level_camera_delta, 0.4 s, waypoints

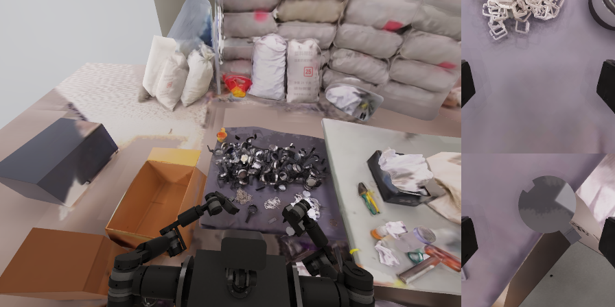R 369 1166 424, 0 100 -1, 46 0 -89, 86. L 24 1163 565, 41 88 26, 67 -10 -73, 86. Camera 1214, 1 75 66, 100 -1 0

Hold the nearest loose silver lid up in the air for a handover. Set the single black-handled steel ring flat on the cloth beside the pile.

R500500500 L608491481522526489500
